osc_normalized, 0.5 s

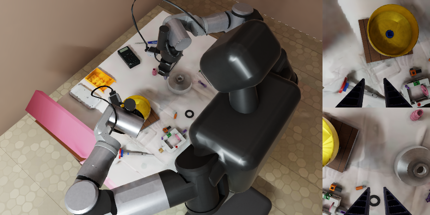R 392 -164 194, 18 6 -98, 14 -99 -3, 21. L 372 120 200, 37 -32 -87, -45 -88 14, 30. Camera -42 415 1153, 32 -39 -86, -78 -62 -1

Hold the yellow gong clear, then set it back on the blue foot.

[0.151, 0.271, -0.181, 0.016, 0.007, 0.053, 0.60, -0.002, -0.116, -0.184, -0.094, -0.117, -0.248, 0.45]
